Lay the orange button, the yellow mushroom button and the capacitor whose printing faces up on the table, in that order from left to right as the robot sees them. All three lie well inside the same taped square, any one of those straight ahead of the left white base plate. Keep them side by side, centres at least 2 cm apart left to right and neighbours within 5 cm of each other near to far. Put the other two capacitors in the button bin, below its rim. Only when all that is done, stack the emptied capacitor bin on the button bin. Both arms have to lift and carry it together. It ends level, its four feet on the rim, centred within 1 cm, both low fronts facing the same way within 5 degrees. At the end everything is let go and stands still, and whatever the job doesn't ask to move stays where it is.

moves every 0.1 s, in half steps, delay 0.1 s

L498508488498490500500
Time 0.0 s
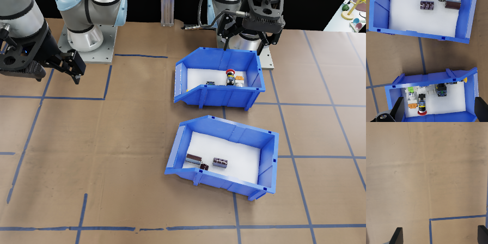C561 R432623344498600508400497503088 L548615368498600498401498514088

L496516478498478500500
L490534454494456500460
L486550436492438500460
L481564416490418500460
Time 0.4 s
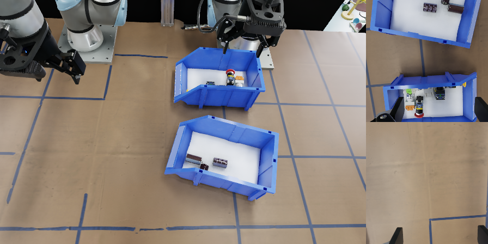C561 R432623344498600508400497503088 L548617365498600497400498505088

L479574402488406500490
L477582394486396500467
L477586390486392500481
L475588386484390500500
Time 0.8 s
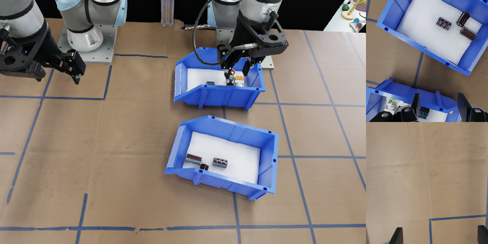C561 R432623344498600508400497503088 L545625354500600492405498469049

L475588386484388500500
L475588386484388500500
L475588386484386500500
L477582390486392500500
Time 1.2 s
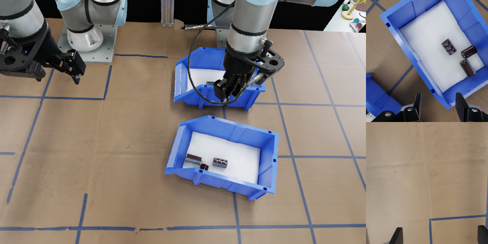C561 R432623344498600508400497503088 L543636341506599487429495430047

L477576396486400500500
L481562414488418500500
L485550430490434500500
L490534452494456500500
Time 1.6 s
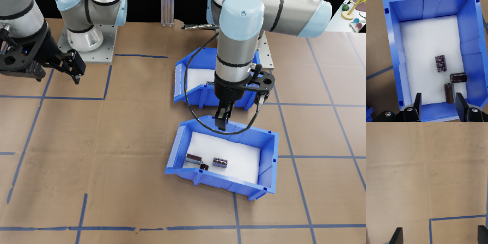C561 R432623344498600508400497503088 L540645329512598485464490407047

L494520470496472500500
L496510484498486500500
L498504492498492500500
L498502496
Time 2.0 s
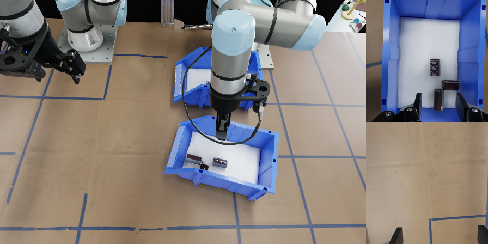C561 R432623344498600508400497503088 L539648324514598485478488403047

hold
hold
hold
hold
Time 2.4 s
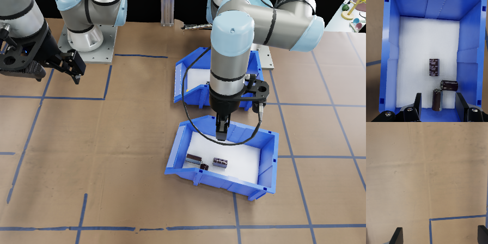C561 R432623344498600508400497503088 L539649324514598485479488403047

hold
L504520496
L508542492
L514580488
L518612484
L522634482
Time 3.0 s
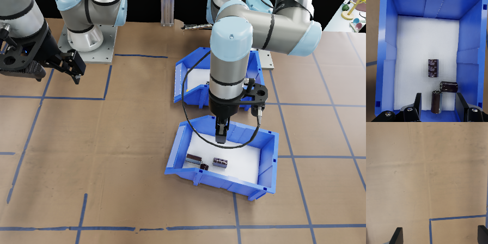C561 R432623344498600508400497503088 L539653323514598484479487403047

L524646480
L524650480
L524650480
L522632484
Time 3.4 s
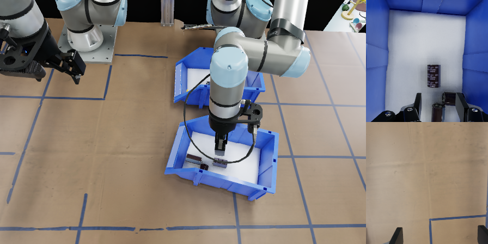C561 R432623344498600508400497503088 L542669320514598484479487403047

L520614486
L516594490
L514580492
L512564494
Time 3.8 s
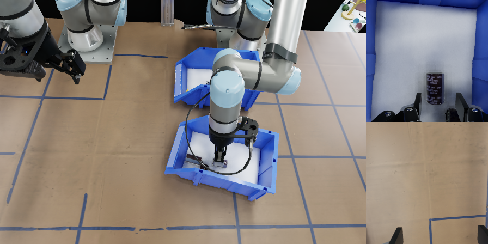C561 R432623344498600508400497503088 L544683318514598484479487403047

L510552496
L508542496
L506536498
L506526500
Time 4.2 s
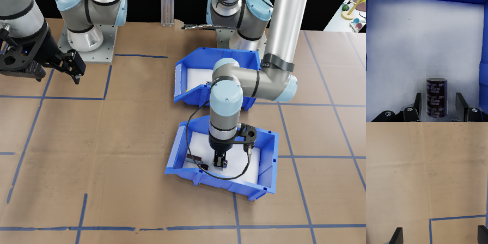C561 R432623344498600508400497503088 L545690317514598484479487403047

L504518500
L504510502
L502506502
L502504502
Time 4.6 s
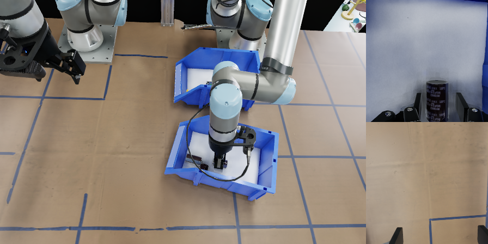C561 R432623344498600508400497503088 L545692317514598484479487403047

L502504502
L502502502
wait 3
L500500500500500500460
L500500500500500500460
L500498500500500500460
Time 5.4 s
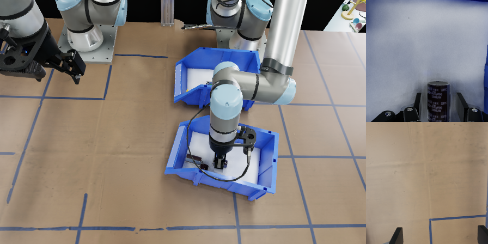C561 R432623344498600508400497503088 L545692317514598484479488403047

hold
L500498500500500500461
L500498500500500500471
L500498500500500500471
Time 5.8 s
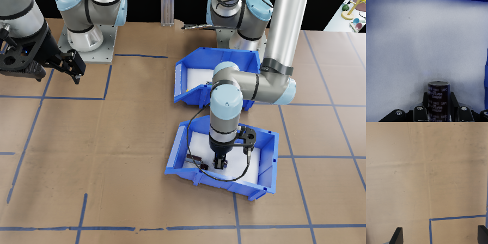C561 R432623344498600508400497503088 L546692317514598485479488403029

L498478500500500500471
L496458502
L494428504
L492402506
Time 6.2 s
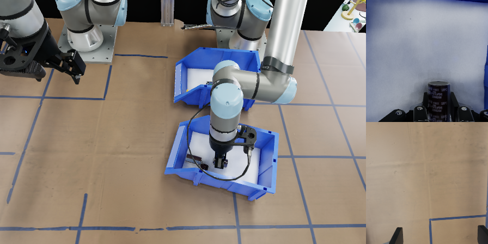C561 R432623344498600508400497503088 L546691317514598485479488403029

L488364510
L486330512
L500316532500522498490
L514310550502544496490
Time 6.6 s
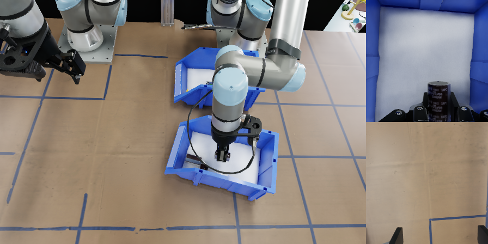C561 R432623344498600508400497503088 L545676318514598485479488403029

L535346572502572494490
L553384586504594492490
L565430596506608492490
L573462601506616492490
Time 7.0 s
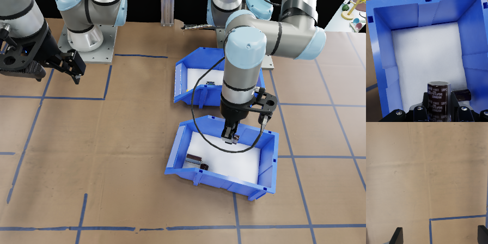C561 R432623344498600508400497503088 L548656326512598483455490411029

L577484603506620492490
L579496603506620492490
L579518603506622492490
L579536603506622490490
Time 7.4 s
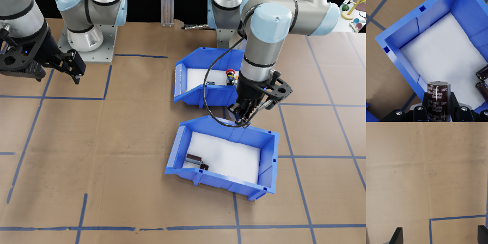C561 R432623344498600508400497503088 L557653338506598481418494443029

L575574599504618492490
L573608595504614492490
L557636576504590494490
L542654556502568496490
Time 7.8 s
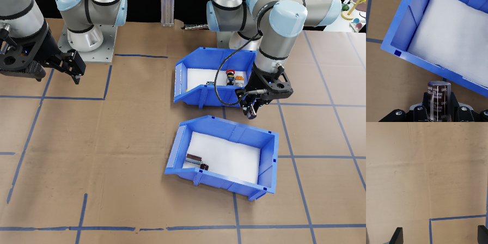C561 R432623344498600508400497503088 L566660350500598482401498489029

L526662536502542496490
L514666522500524498490
L506656512500512498490
L502646508
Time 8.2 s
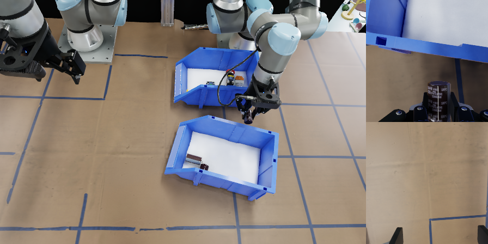C561 R432623344498600508400497503088 L570679355498598483401500511029

L502616504
L500590504
L500566502
L500550502
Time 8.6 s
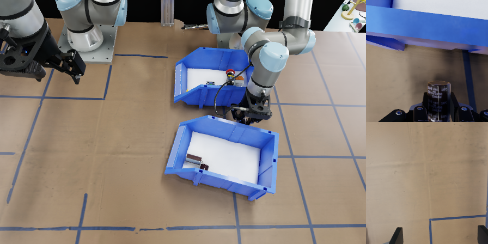C561 R432623344498600508400497503088 L571694356498598483401500513029

L500534502
L500522502
L500514502
L500508500
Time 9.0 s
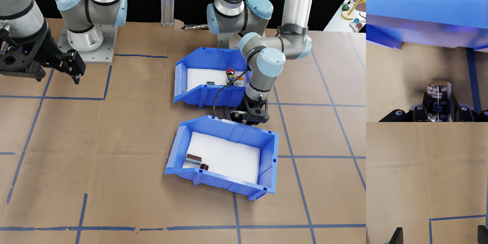C561 R432623344498600508400497503088 L571698356498598483401500513029

L500504500
hold
hold
hold
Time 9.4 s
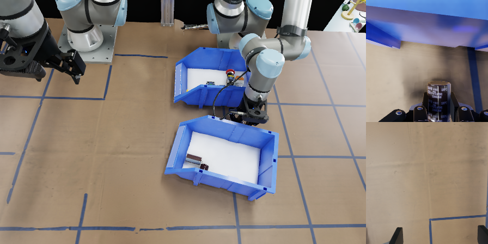C561 R432623344498600508400497503088 L571699356498598483401500513029

L500498500500500500514
L500498500500500500512
L500498500500500500512
L500496500500500500512
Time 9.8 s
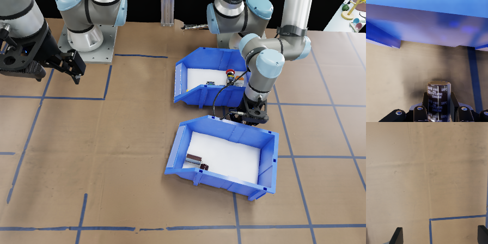C561 R432623344498600508400497503088 L571700356498598483401500513029

L500498498500500500512
hold
hold
hold
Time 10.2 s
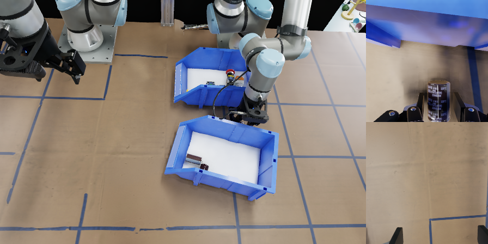C561 R432623344498600508400497503088 L571699356498599483401500513041

hold
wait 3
R516506508502512500500 L500476506
R534510514502522500500 L502452510
R568520530506546502500 L502402516
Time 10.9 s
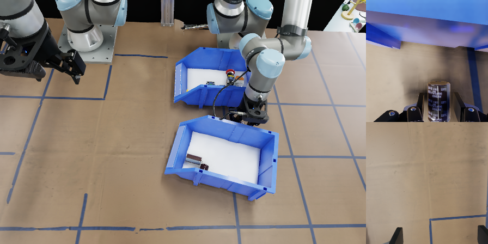C561 R433623344498600508400497505088 L571699356498599483401500513041

R598530541508566502500 L502358520
R626540553512584504460 L500318510494500502500
R646546563512598504460 L496290500488500502500
R660550569514608504460 L490276480482500504500
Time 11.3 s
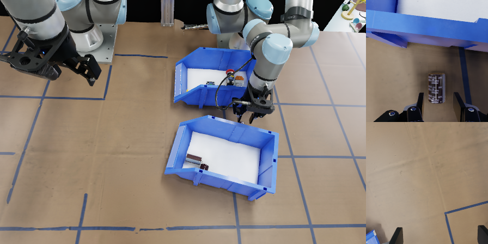C561 R443626348499599511404496528088 L571684357498598482401500513041

R669552573514612504490 L486268466476502504500
R673552573514616504464 L484264454472502506500
R673552573516616506480 L482262448470502506500
R673552573516616506492 L480262444470502506500
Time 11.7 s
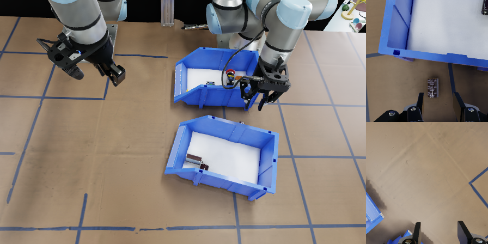C561 R463632356504599516427492568048 L569657353496596474401500514041

R673552573516616506492 L480262442470502506500
R675554575516616504500 L480262442470502506500
R675554575516618504500 L478262442468502506500
R675554575516618504500 L478262442468502506500
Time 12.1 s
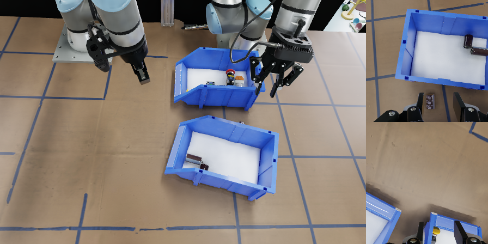C561 R484638365511598519467486593039 L567629346493592462401499514041

R675554575516618504500 L478262442468502506500
R675552573516618504500 L478260442468502506500
R675552573514616504500 L478260442468504506500
R675552573514616504500 L478272444470504506500
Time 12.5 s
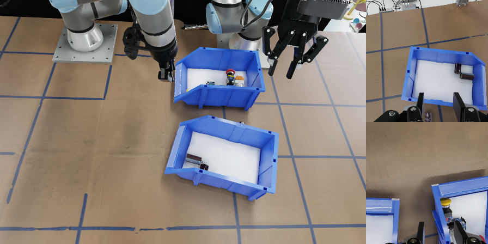C561 R504644373518597518516480597039 L564600338491586450401498515041

R675552575514616504500 L480282446472502506500
R675554575516616504500 L482320456478502504500
R675554575516618504500 L486352464482502504500
R673554575516618504500 L490402478488502502500
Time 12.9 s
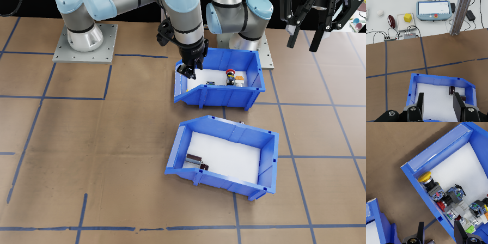C561 R525650382524596513559475577039 L562574332488580441401498517041

R673554573516618504500 L494440488492500502500
R664548569514612504500 L496468494
R656546565512604504500 L498484498
R628538553510586502500 L498492500
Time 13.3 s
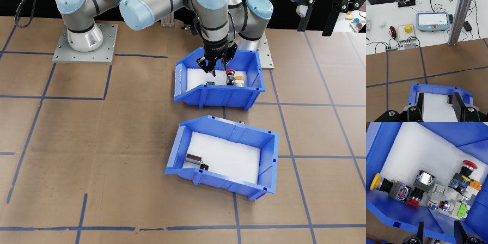C561 R546657390526596507588473538039 L561565330487577437402498517041

R604530543508570502500 L498496500
R570520529506546500500
R544512518504528500500
R524508510502516500500
